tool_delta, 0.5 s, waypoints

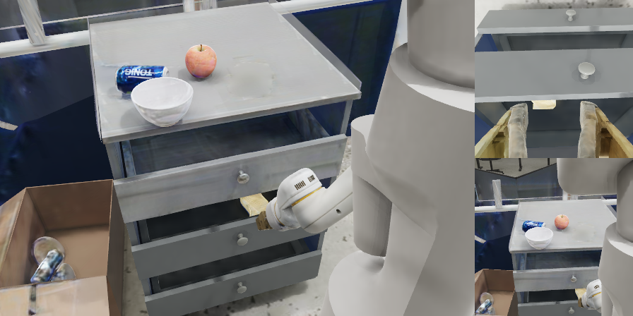R 90 824 720, -19 84 50, -95 -4 -30, 56. Camera 514, 0 64 76, 100 0 0

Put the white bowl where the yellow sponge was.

R393557342490506504495
